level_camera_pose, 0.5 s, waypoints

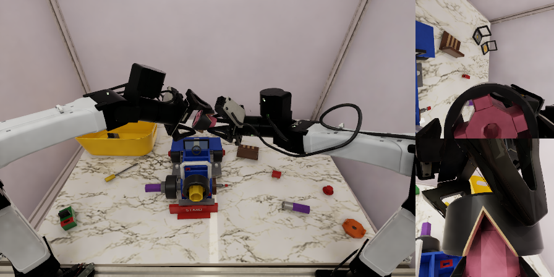R 19 367 496, -92 20 35, 26 -37 89, 39. L -23 346 494, 77 46 44, 50 -87 4, 93. Camera 647, 1 65 76, 100 -1 0
R505592374408520535526463589039 L494587374577546544550413504093

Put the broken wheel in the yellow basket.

R505592374408520535526463589000 L496587374577545544550413502094
